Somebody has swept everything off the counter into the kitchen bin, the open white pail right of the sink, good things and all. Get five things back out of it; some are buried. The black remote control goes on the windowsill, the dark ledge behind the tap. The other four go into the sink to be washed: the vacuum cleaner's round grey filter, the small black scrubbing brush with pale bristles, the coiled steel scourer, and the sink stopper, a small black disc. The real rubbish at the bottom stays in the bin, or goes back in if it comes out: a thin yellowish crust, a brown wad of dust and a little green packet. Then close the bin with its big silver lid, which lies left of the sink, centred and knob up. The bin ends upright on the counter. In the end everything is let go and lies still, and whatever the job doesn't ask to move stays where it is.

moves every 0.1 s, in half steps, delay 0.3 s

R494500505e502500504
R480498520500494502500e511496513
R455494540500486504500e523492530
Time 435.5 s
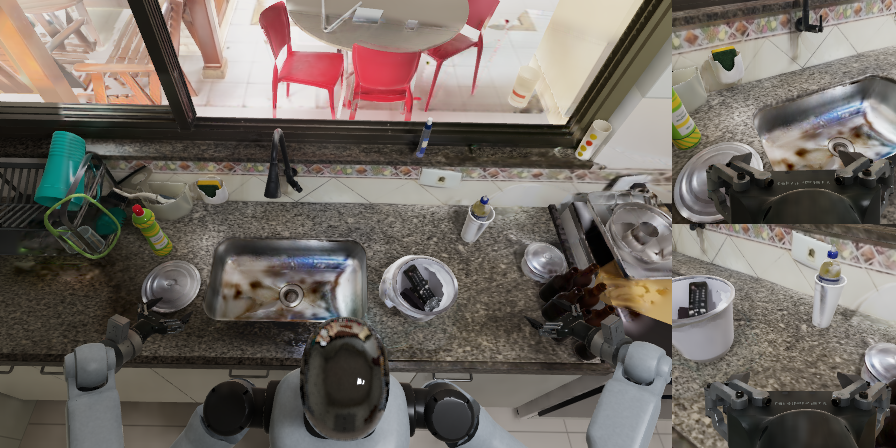C556 R651778370461559571587499549102e631750244 L393778372529556578592505462102e395746229

R433490558501480506500e532486547
R412486570499476506500e540482561
R392486578497470506500e545474574
R371482580495466507500e546464588
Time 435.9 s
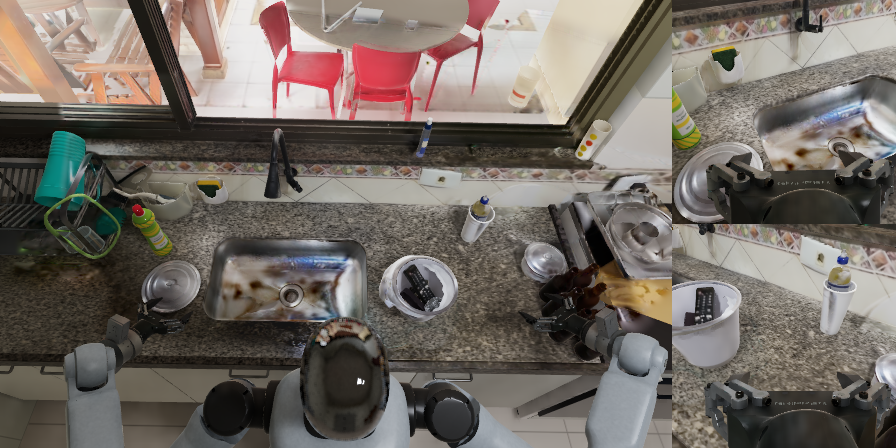C556 R645777375455558568584501554102e634748248 L393778372529556578592505462102e395746229

R358484573492464505500e545454598
R345486562490462503500e540444607
R338490551484460501500e535432617
R338496534482460498500e523420624
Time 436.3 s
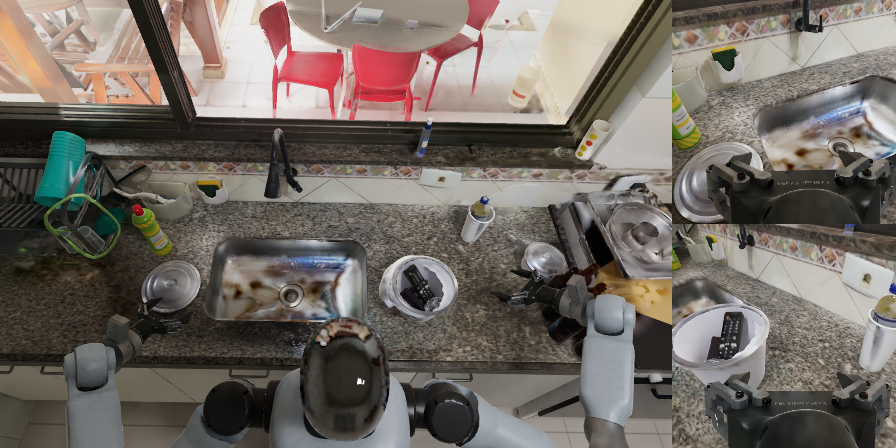C556 R622773391439556556571506570102e642742264 L393778372529556578592505462102e395746229

R343502520479462494500e511408626
R350514501473464490500e497400627
R368518488473468484500e481384620
R390524480472474478500e464376614
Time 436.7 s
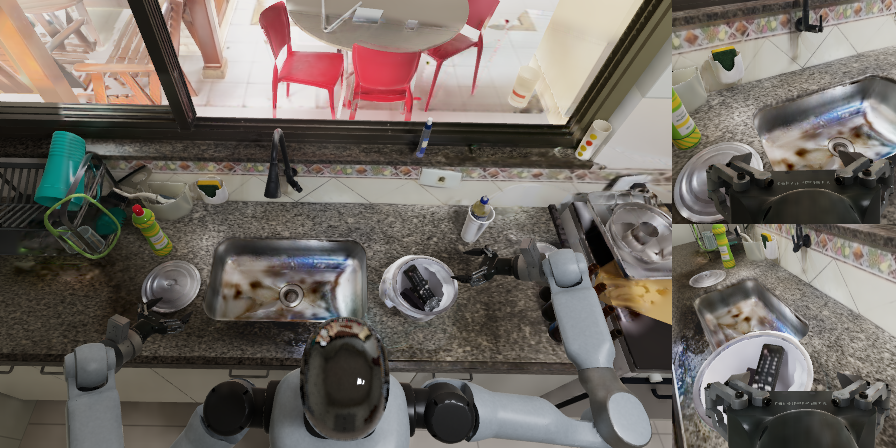C556 R594770400428559535552513584102e648730284 L393778372529556578592505462102e395746229

R413534468471478472500e447374603
R437536463471482468500e430372593
R460536461473490466500e415372580
R485536465475496462500e403374565
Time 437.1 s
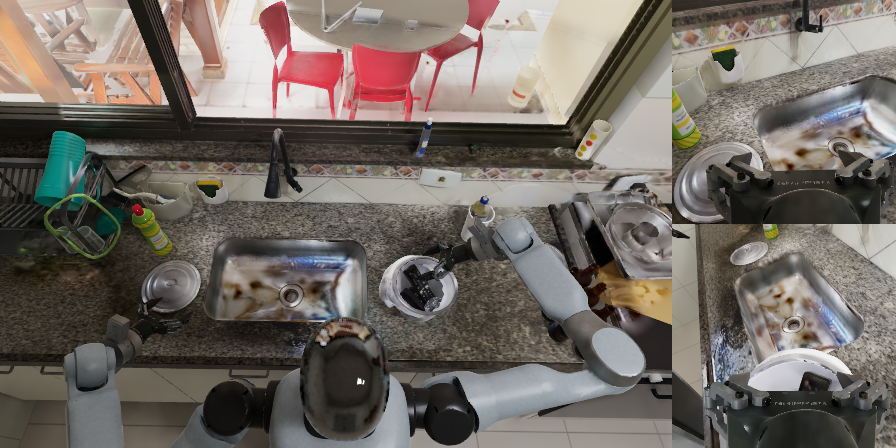C556 R564774398430571503533529590102e643705311 L393778372529556578592505462102e395746229

R509532467478500458500e392382552
R526526474482504457500e385390538
R540516478486508459500e380400525
R553508485490512459500e379412515
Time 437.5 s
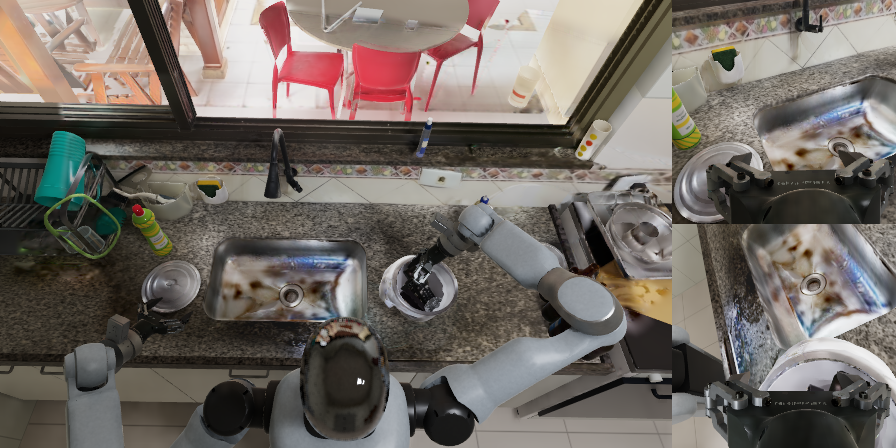C556 R556780391448584485536538586102e626680326 L393778372529556578592505462102e395746229

R559498491494516458500e382426504
R562490494497516462500e387438498
R560484497499516466500e395450493
R558480501501516470500e407462490
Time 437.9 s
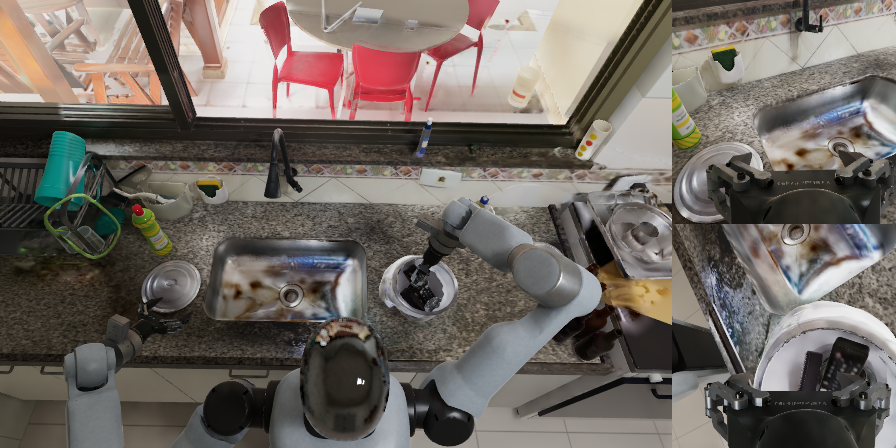C556 R563783387472594479552533579102e602661331 L393778372529556578592505462102e395746229

R550478502502512474500e421470489
R542480502502510478500e435480490
R530484501503508484500e453486490
R518490500501506492500e471492493
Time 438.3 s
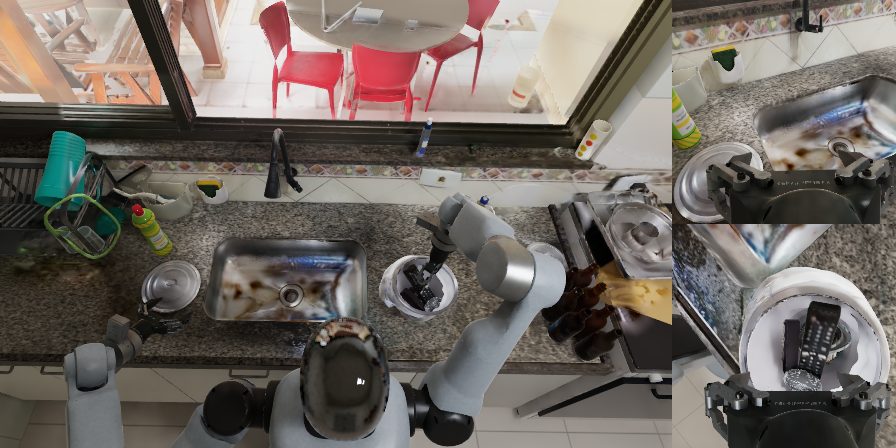C556 R574780387491598481566520572102e583652330 L393778372529556578592505462102e395746229

R508496497e488496497
R504498498
hold
hold
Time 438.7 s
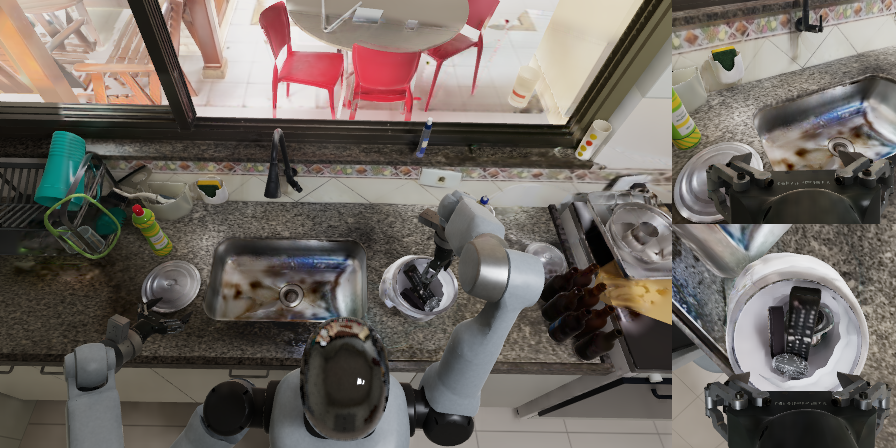C556 R579777387499598482571513569102e574649329 L393778372529556578592505462102e395746229

hold
R507526489502502498469
R512554481502502498469
R513568471498502500476
R513570469498502500493
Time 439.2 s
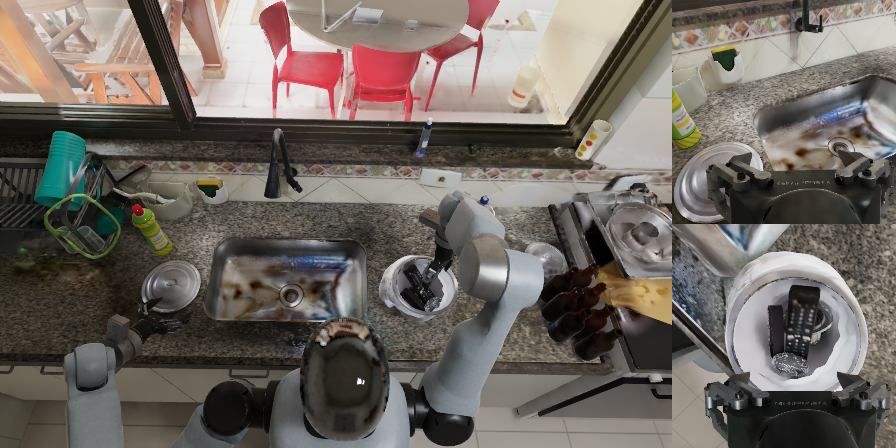C556 R580777387499598482571513569102e574649329 L393778372529556578592505462102e395746229

R508542479
R502536482
R503542492
R503546484
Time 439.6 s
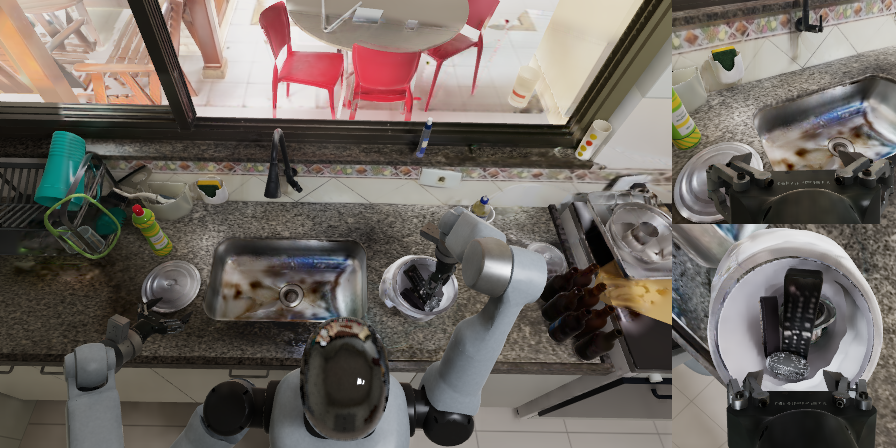C556 R582789383500599484572511568072e577651332 L393778372529556578592505462102e395746229

R501528490
R499522492
R500524496
R499524494
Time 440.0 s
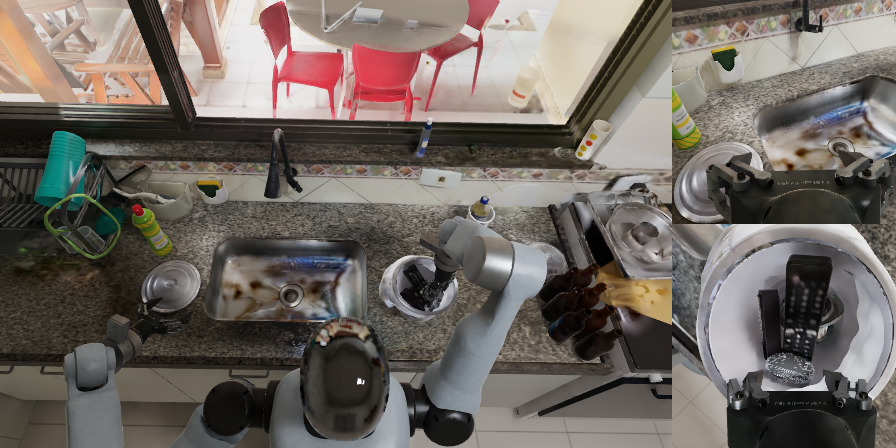C556 R583796381500599484572511568072e579653335 L393778372529556578592505462102e395746229

R499520494
R498516496
R498514496
R498514496
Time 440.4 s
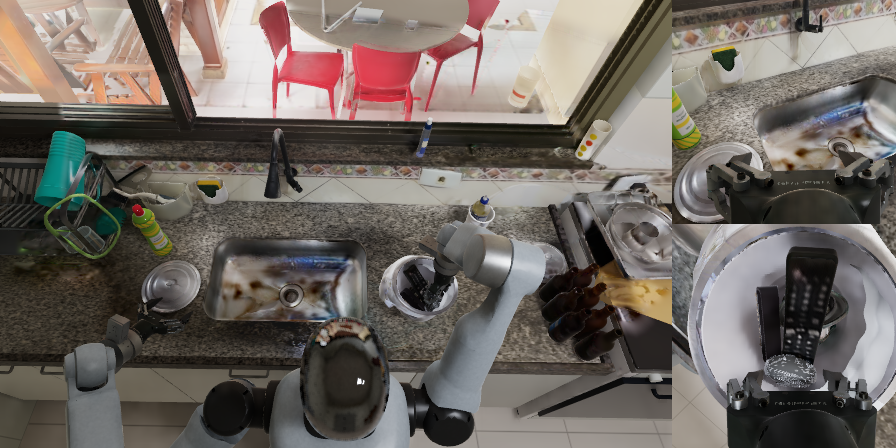C556 R583800381500599483572511568072e579655338 L393778372529556578592505462102e395746229

R500514496
R500514496
R498508498
R498504498
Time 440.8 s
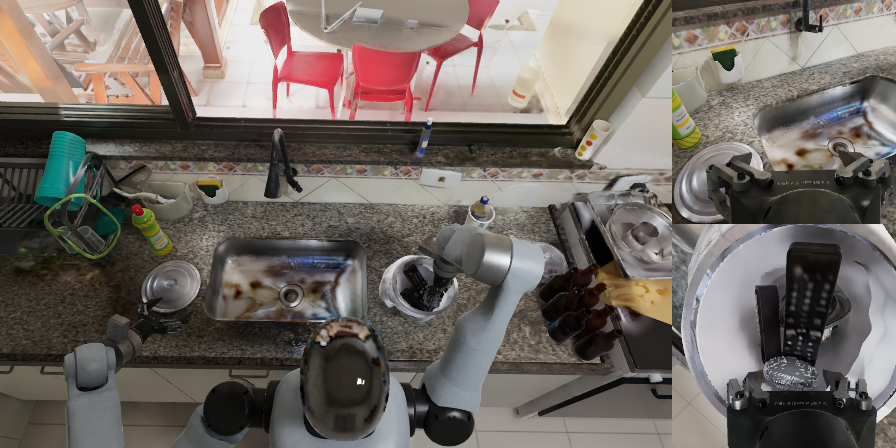C556 R583803380500599484572511568072e580656339 L393778372529556578592505462102e395746229

hold
hold
R500502498500502502460
R500502498500502502460
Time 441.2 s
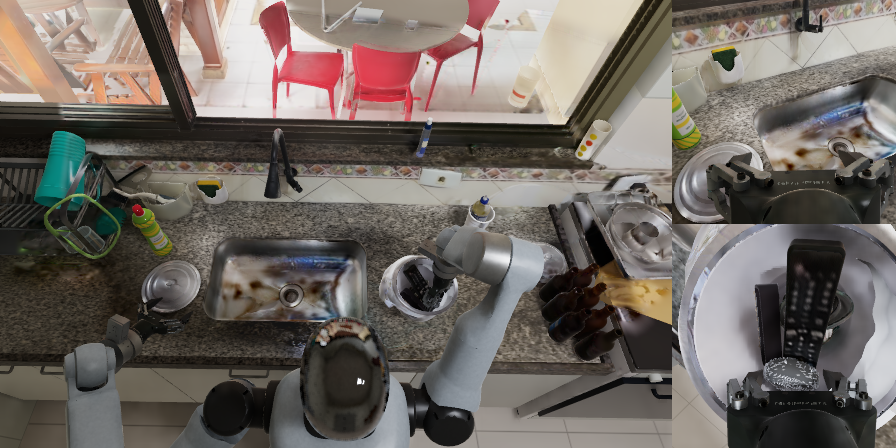C556 R583804380500599483572511568072e580657340 L393778372529556578592505462102e395746229

R500502500500500500460
R500500500500500500460
R500500500500500500460
R500500500500500500460
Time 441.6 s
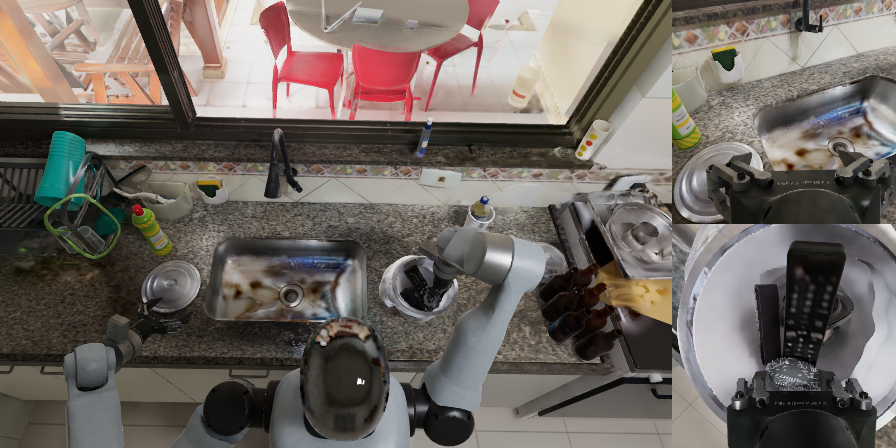C556 R583804380500599484573512568056e581657340 L393778372529556578592505462102e395746229

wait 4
R500488500
R500476500
R491446509
R483426516
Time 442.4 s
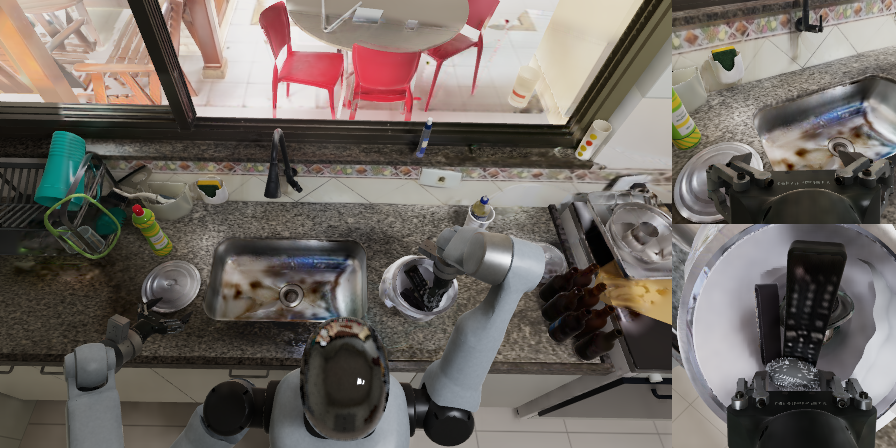C556 R583804380499599483573512568056e580656339 L393778372529556578592505462102e395746229

R461420540
R442426551
R431432556
R431432556
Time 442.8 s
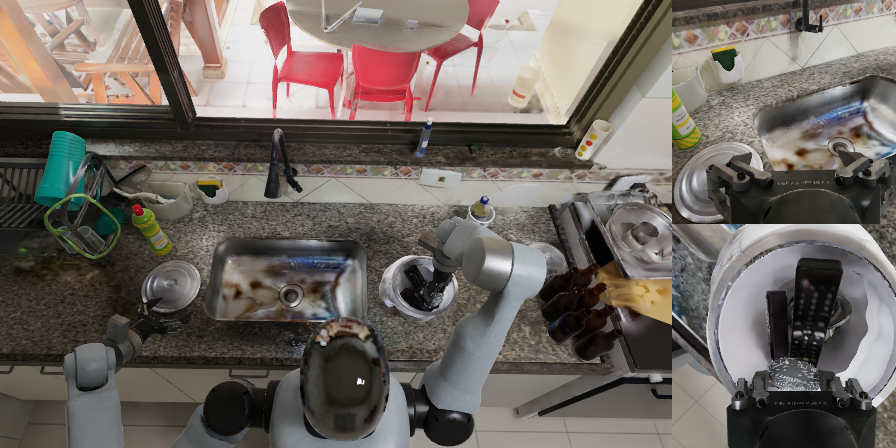C556 R580793381499598482573513567056e577653335 L393778372529556578592505462102e395746229

R459458536
R488484519
hold
hold
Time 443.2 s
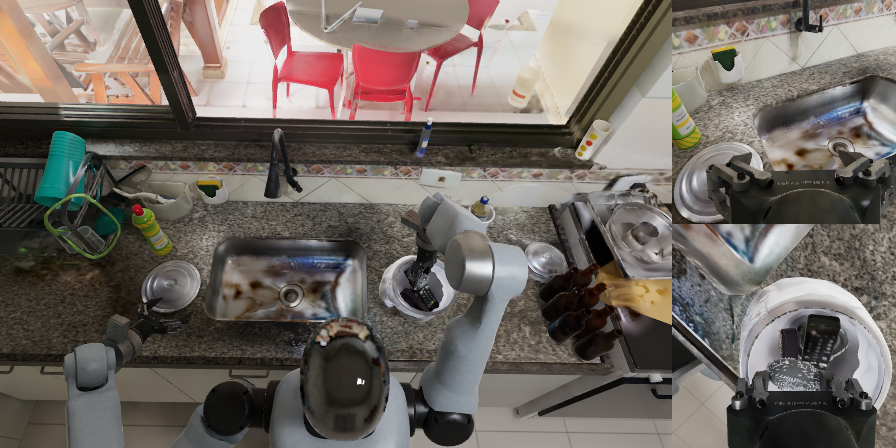C556 R567781390499598483573512568056e569650333 L393778372529556578592505462102e395746229

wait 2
R472498506508496499490
R443498515518490498490
R427498515522486498490
R429498512520486498490
R431502510520486498490e500490478
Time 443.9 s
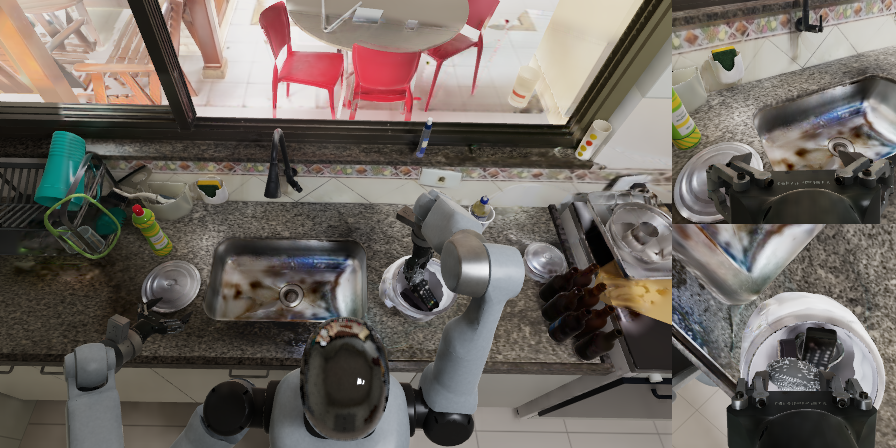C556 R563780393500599488572508569056e567649332 L393778372529556578592505462102e395746229

R431506512520486500490e511494485
R428512508518488502490
R429516512518488500490
R433524510518488498490e503506514
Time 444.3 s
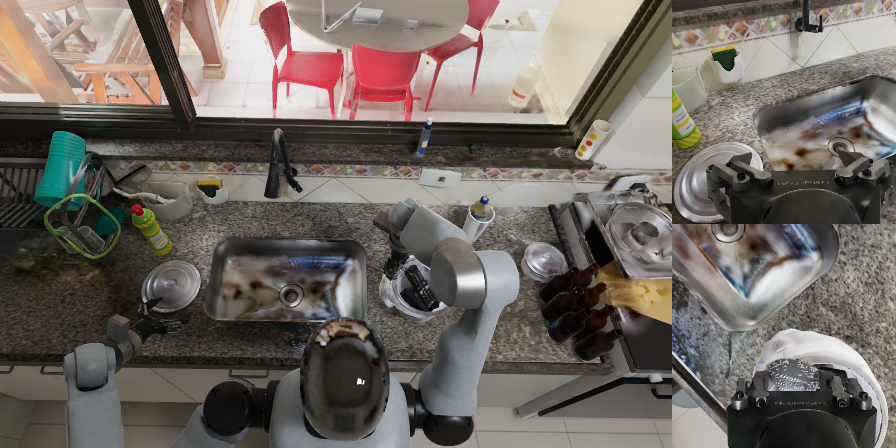C556 R549780397502600504565496576056e562647327 L393778372529556578592505462102e395746229

R435530510516488499490e514512525
R438540504512488501490
R440546505512490501490
R450554504510492499490e509532557
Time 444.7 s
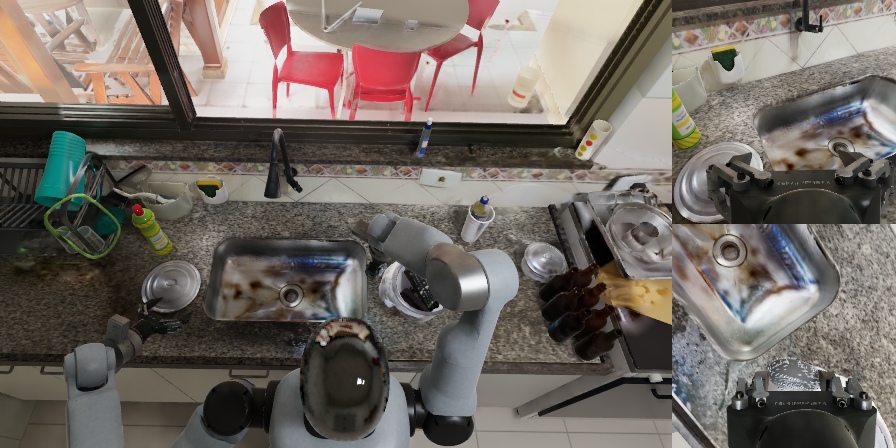C556 R537782401502599517560486579056e562647327 L393778372529556578592505462102e395746229

R452558502508492499490e516540565
R458564502504496502490
R460566500502496502490
R470566503e510554569
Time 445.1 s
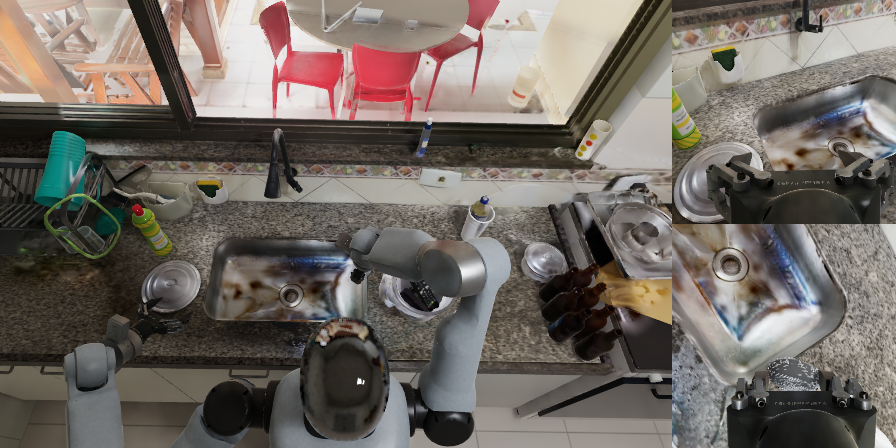C556 R525792403501596527554476581056e562652337 L393778372529556578592505462102e395746229

R472568502502498500490e516560569
R478570502
R478572500
R480570502e509568557
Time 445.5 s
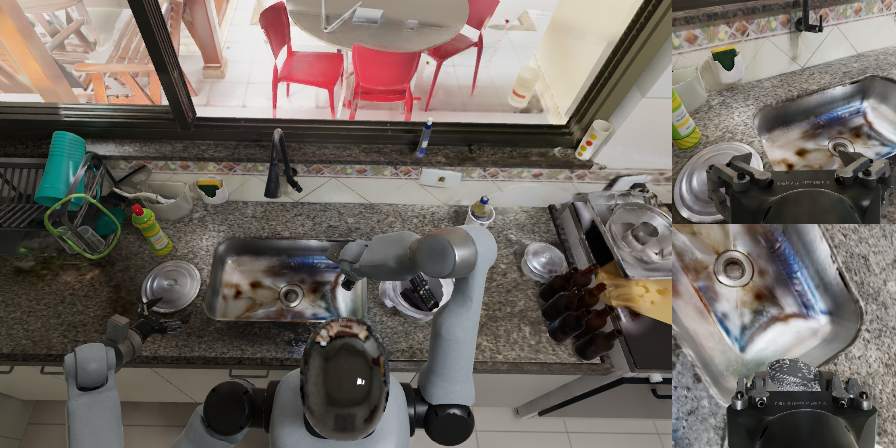C556 R519805404501595530553474581056e563662349 L393778372529556578592505462102e395746229

R480570502e517574557
R480572502
R482570502
R482570504e510578543
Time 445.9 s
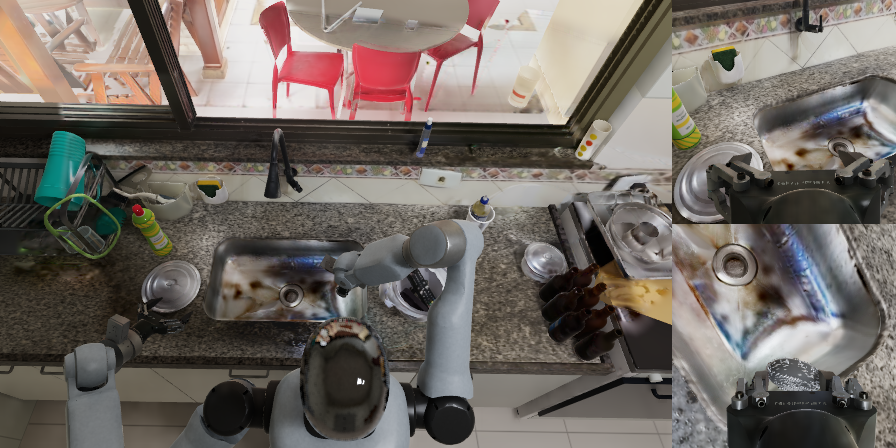C556 R515819405501595531552473581056e563674361 L393778372529556578592505462102e395746229

R484570503e518586543
R482572502
R482572502
R484570503e508584527
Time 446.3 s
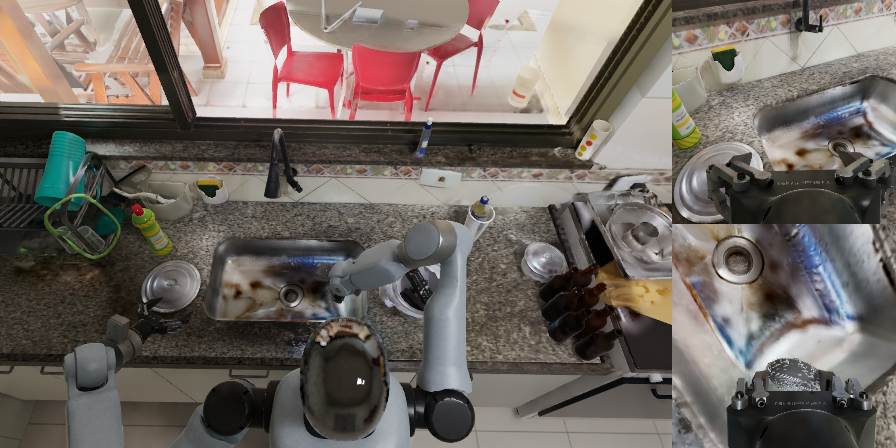C556 R512833406501595530552474581056e563689370 L393778372529556578592505462102e395746229

R488572503e518590524
R488566499
R490554501
R492544503e513558509
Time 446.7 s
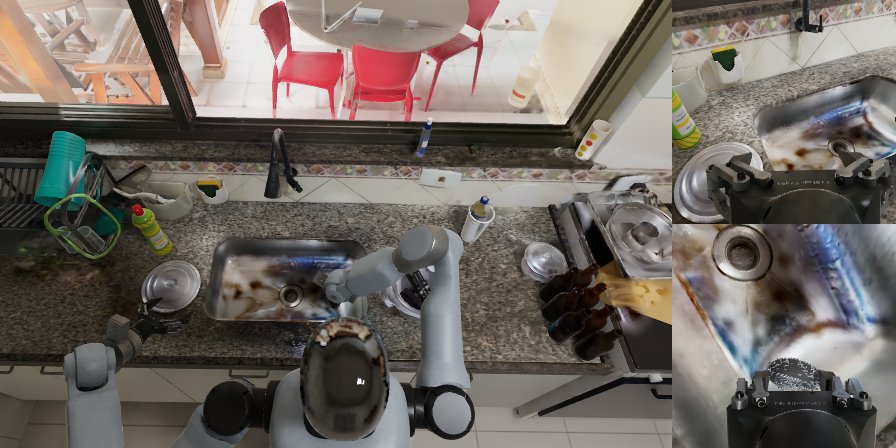C556 R509848406501595530552474581056e564704376 L393778372529556578592505462102e395746229

R496526502e525548506
R496522498
R494518505
R496520502
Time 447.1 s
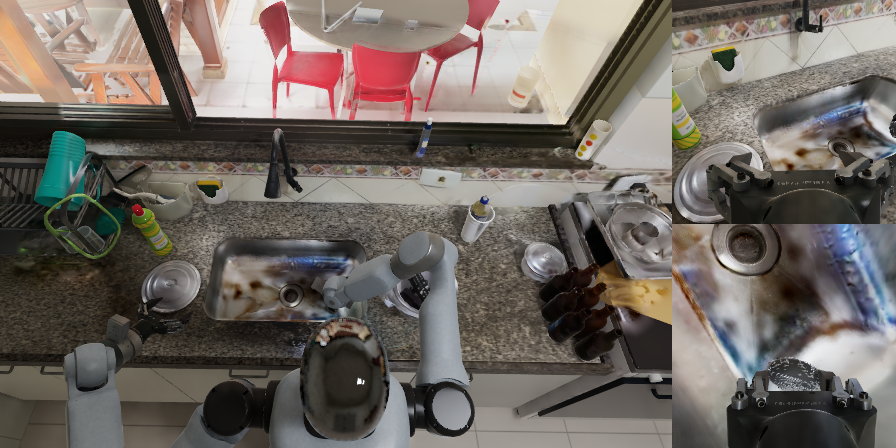C556 R508858406501595530552474581056e565716378 L393778372529556578592505462102e395746229

R496518500e506524501
R496516500e508524501
R498514500
R498510504
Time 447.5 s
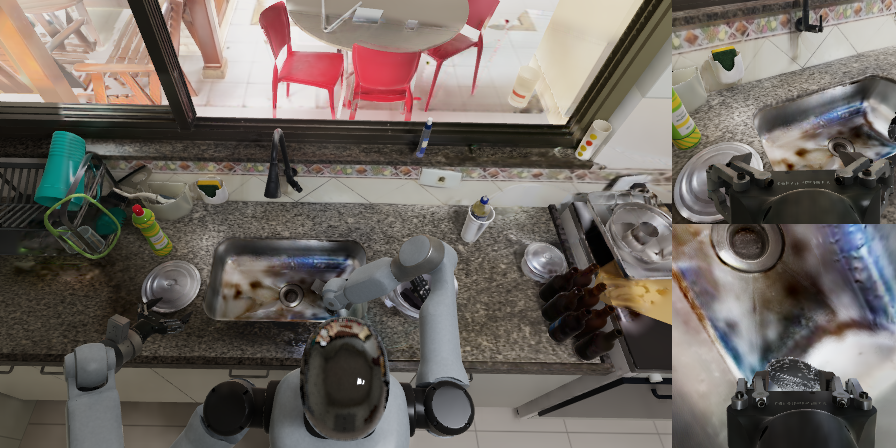C556 R507861406501595530552474581056e566721379 L393778372529556578592505462102e395746229

R498510502
R496510500
R498506500
hold
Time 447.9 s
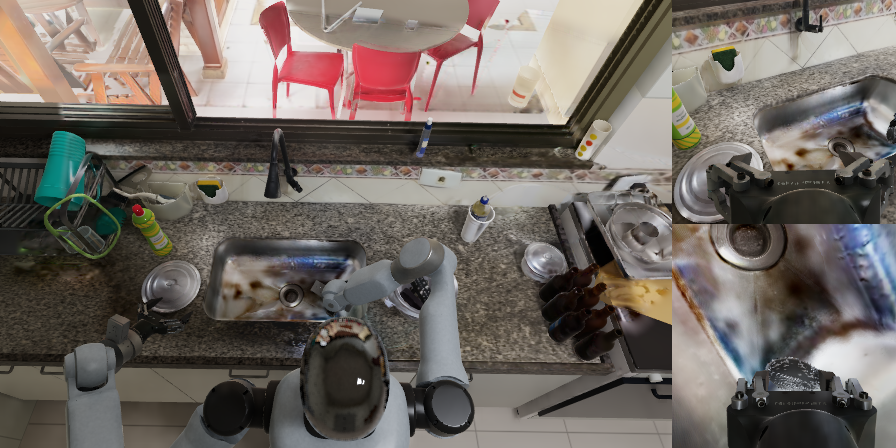C556 R507864406501595530553474581056e567725379 L393778372529556578592505462102e395746229

hold
hold
R498500502500500502518
R498500502500500502518
R502500502500500500516
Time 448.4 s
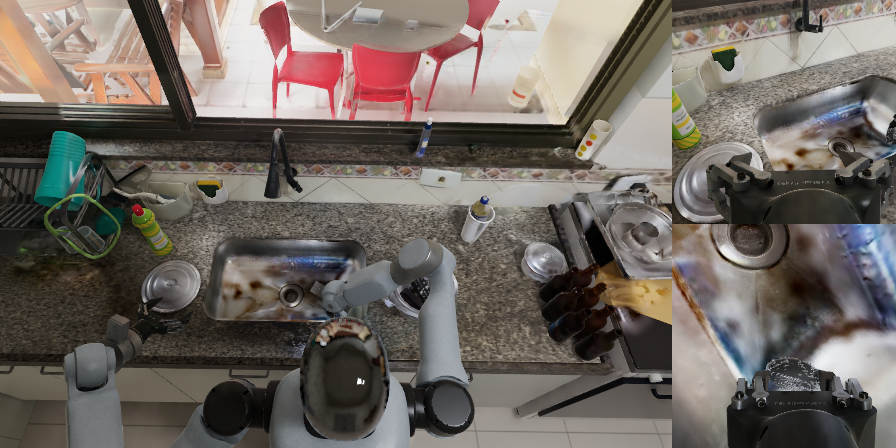C556 R507866406501595530552474581056e566726379 L393778372529556578592505462102e395746229

R502500500500500500506
hold
hold
hold
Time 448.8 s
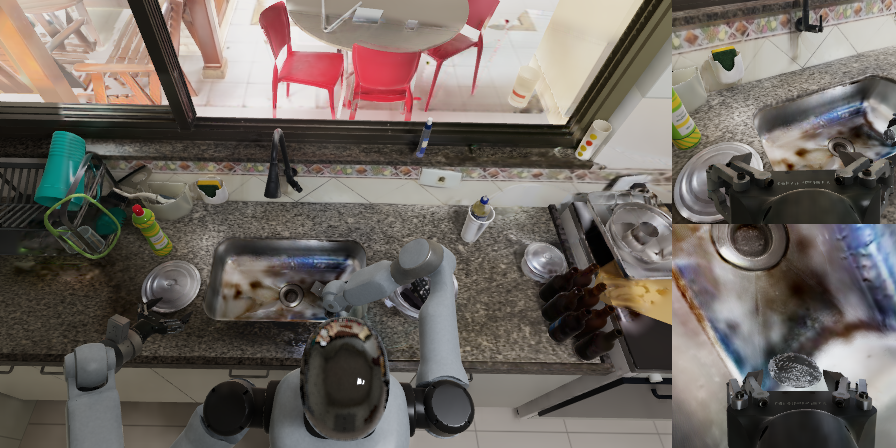C556 R507866406500595530553475581072e566726379 L393778372529556578592505462102e395746229

hold
R499456486
R499410470
R500384472500498502500
R507384471498496504500
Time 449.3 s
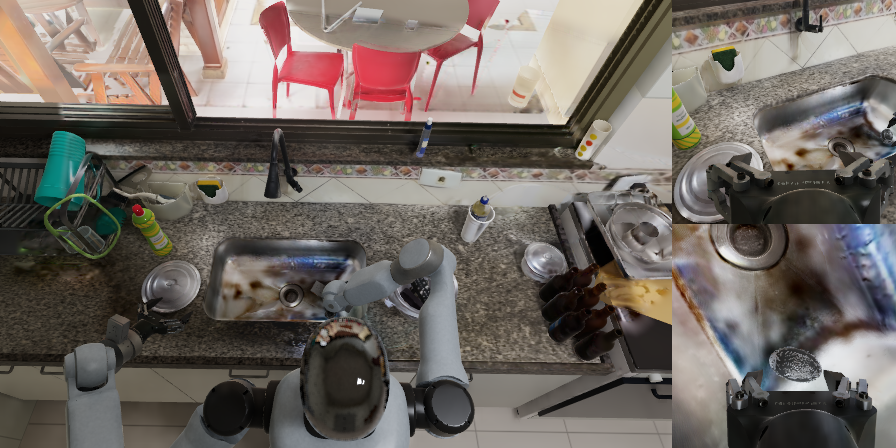C556 R507865406500596530553475581073e567724379 L393778372529556578592505462102e395746229

R520386478495496507500
R524386482493498507500
R529384487495498507500e544384450
R527384488495496509500e535376439
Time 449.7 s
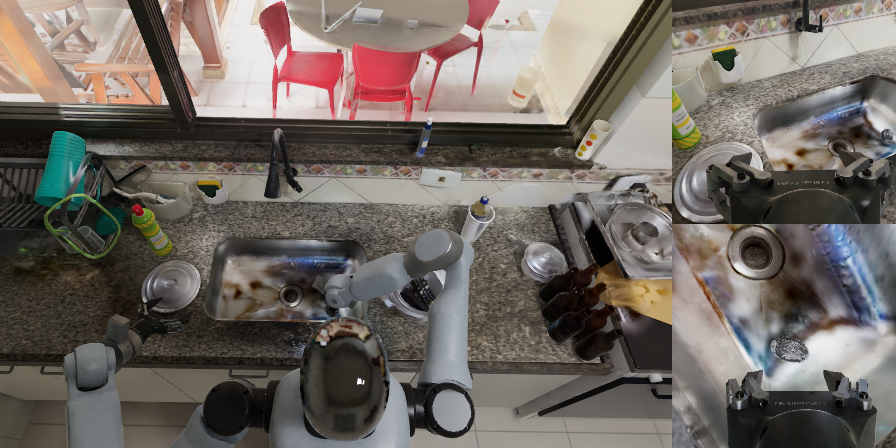C556 R508846401499596529553476581073e573711377 L393778372529556578592505462102e395746229

R533384491497498506500
R535388491497498506500
R529386487495498507500e535402415
R529386489495498507500e516392404
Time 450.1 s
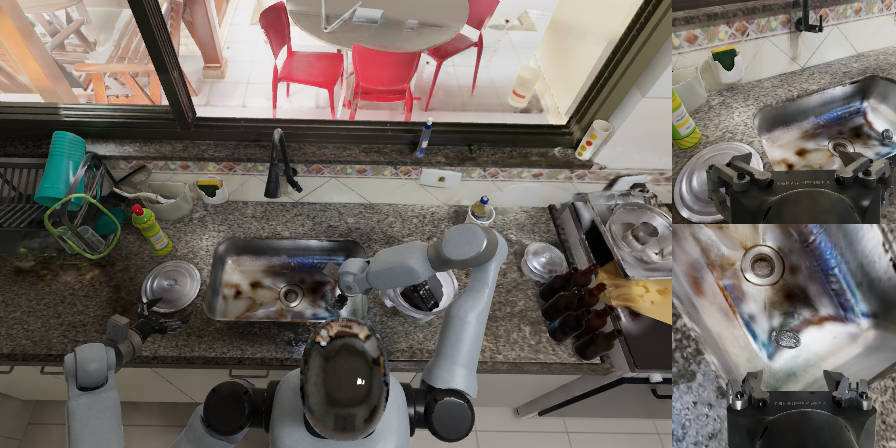C556 R514821397492597523552484584073e584687365 L393778372529556578592505462102e395746229

R534384495497498506500
R537386491495498507500
R536386493497498506500e484410383
R536384497498500504500e475420382
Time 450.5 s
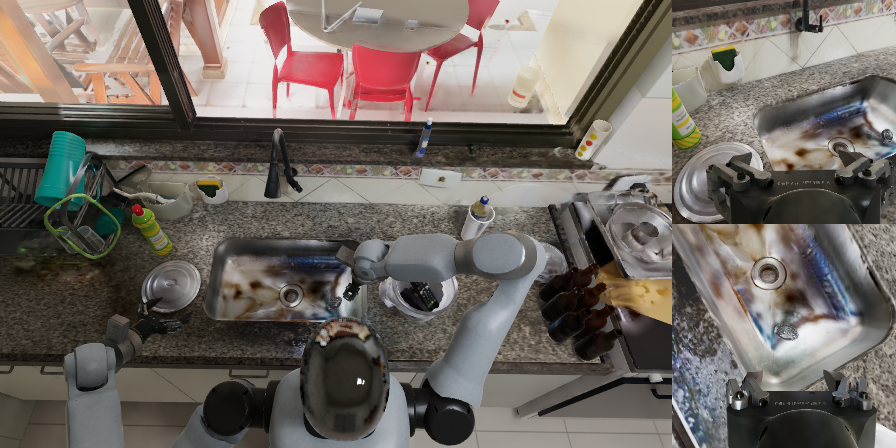C556 R519798393486598517551492586073e592668348 L393778372529556578592505462102e395746229

R524430504
R511476509
hold
hold
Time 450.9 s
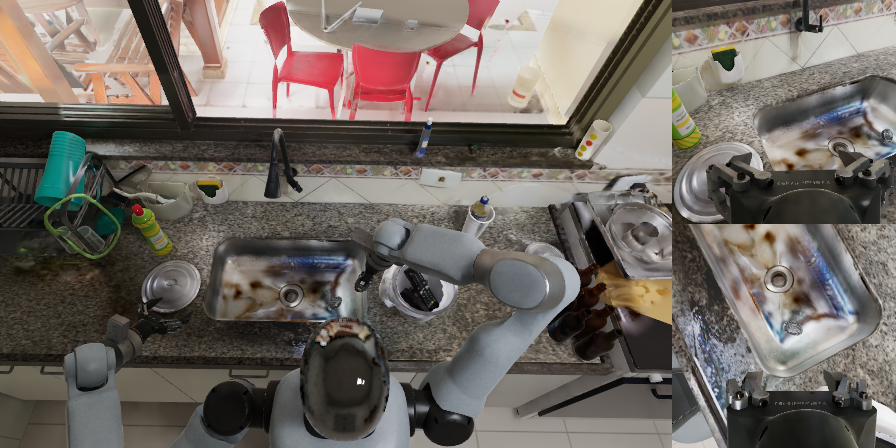C556 R525779390481598512549499587073e591654329 L393778372529556578592505462102e395746229

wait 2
R528500502496506500491
R556500503492510499491
R571500506492512499493e490486475
R569498508492514499500e478480474
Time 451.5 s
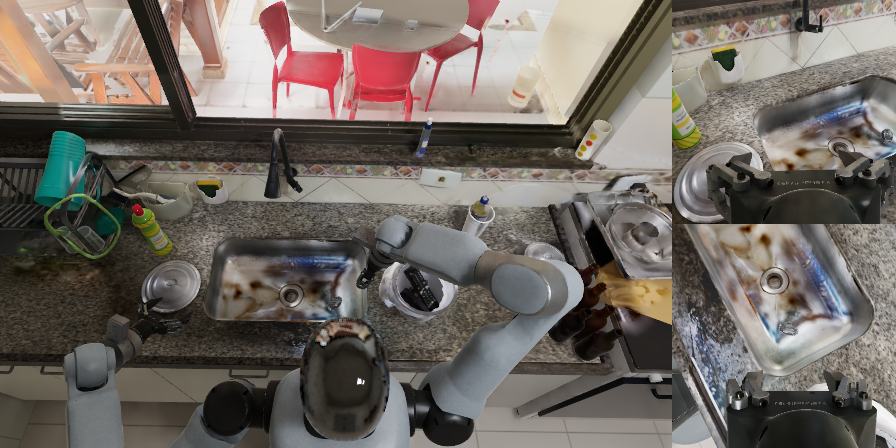C556 R526776391482597514550497587073e591652326 L393778372529556578592505462102e395746229

R573498510494514497500
R571498510494514499500
R569498506492514501500e479488488
R569498506492512499500e459482492
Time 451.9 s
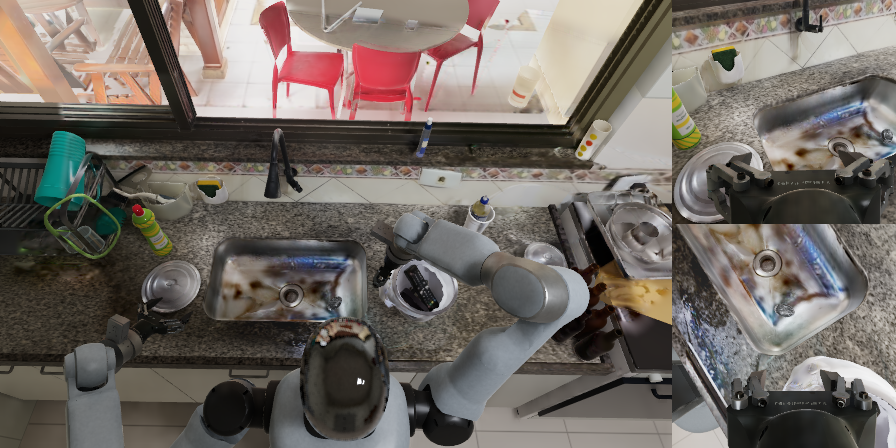C556 R540776391484598508557503582065e590650322 L393778372529556578592505462102e395746229

R575500509494512497500
R571502510494514499500
R569506508492514499500e473496512
R567510506492512499500e460494520
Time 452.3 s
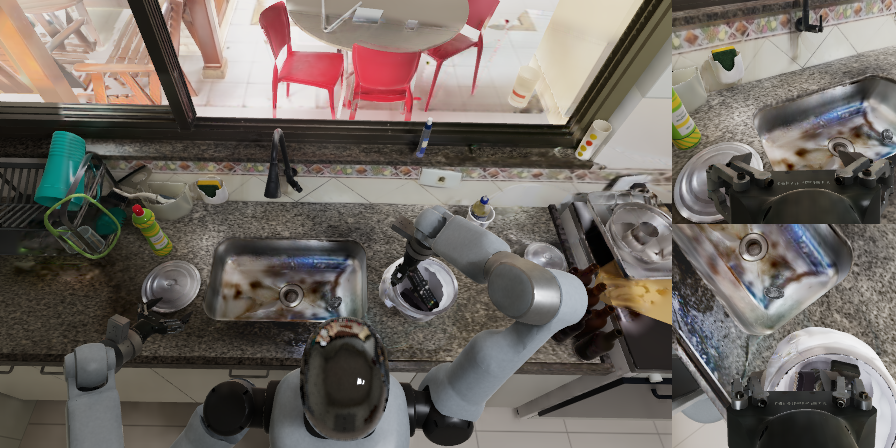C556 R554777391485599503564507576065e587648320 L393778372529556578592505462102e395746229

R545506506496508496500
R537512505496508498500
R535518505496506500500
R539520505494508501500e488506523
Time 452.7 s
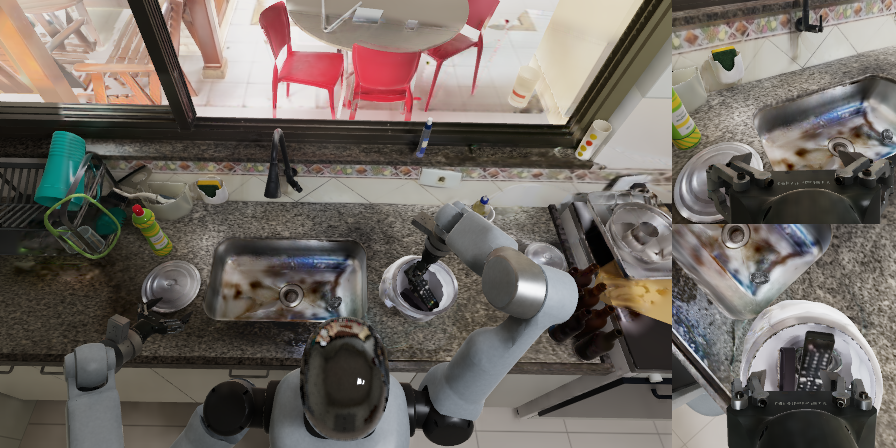C556 R567778392486599499570511570065e584648322 L393778372529556578592505462102e395746229

R520510502e478502518
R514514503
R508518503
R506520501
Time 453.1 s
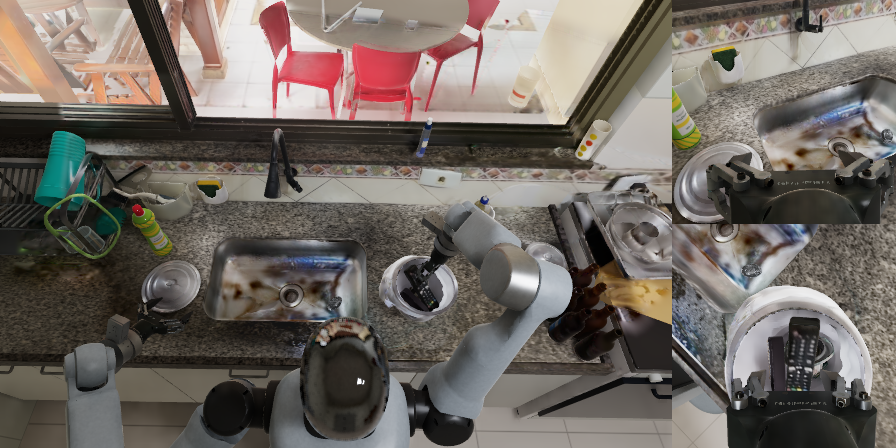C556 R573781393486599496573513567065e584650326 L393778372529556578592505462102e395746229

R504516502500502500500
R504514502
R504514500
R502514500e495504512
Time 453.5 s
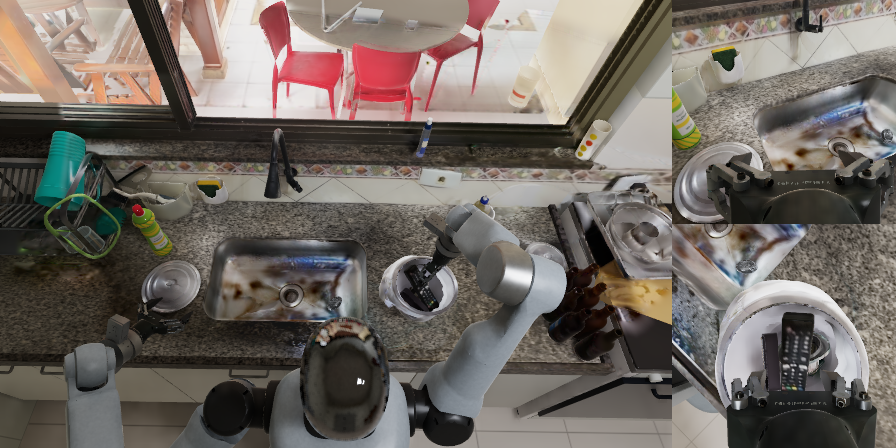C556 R575784393486599496574513566065e583650328 L393778372529556578592505462102e395746229

R502512500498502500500e493504513
R504510500
R502504502
hold
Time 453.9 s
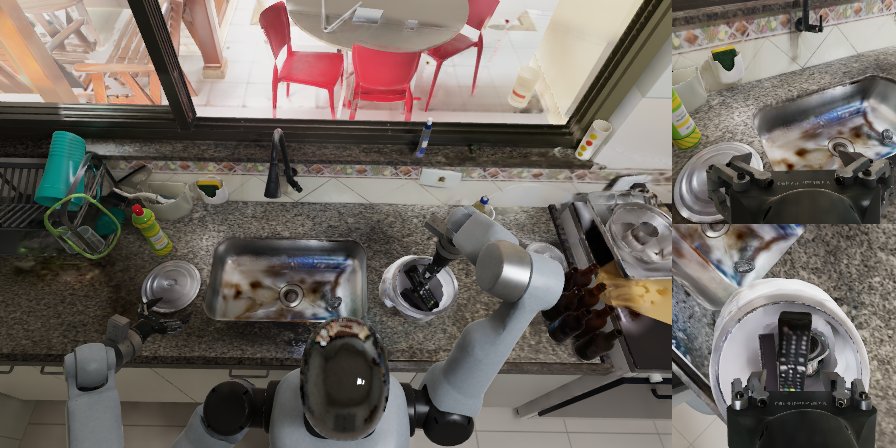C556 R576787393486599496574513566065e583651329 L393778372529556578592505462102e395746229

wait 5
R498524500
R496542498
R491546495
R493526495
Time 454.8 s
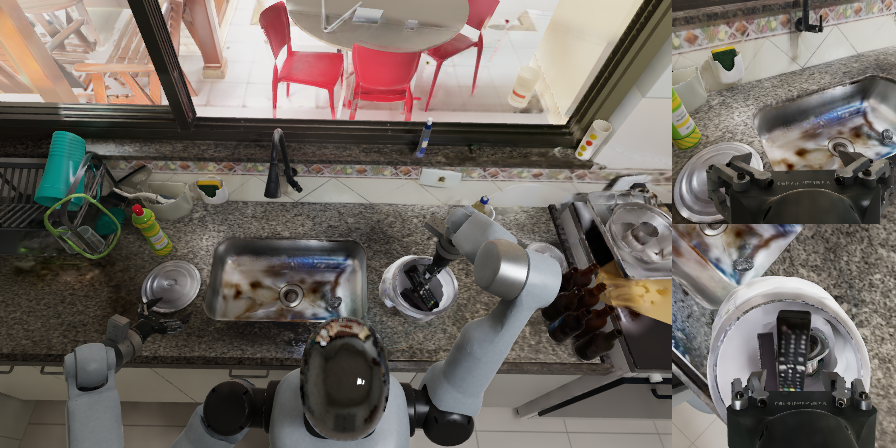C556 R576788393486599496575513565065e582652331 L393778372529556578592505462102e395746229

R494520497
R494522499
R494524497
R494518497
